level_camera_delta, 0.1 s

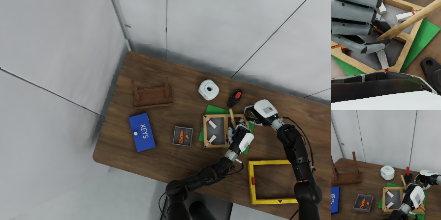R 394 1189 142, -56 77 -30, -47 0 88, 0, tips -51 143 165, -48 160 162, -38 120 98, -57 127 97, -78 130 93. L 327 1170 110, -27 66 70, 92 -5 40, 16, tips 59 135 170, 56 171 163, 42 123 105, 60 125 99, 80 126 100. Camera 1218, 0 99 15, 100 0 0

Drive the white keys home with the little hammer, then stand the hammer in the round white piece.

R501509494497500499500t500499500i500500500 L495498496499499501484t500500500i500500500m500500500
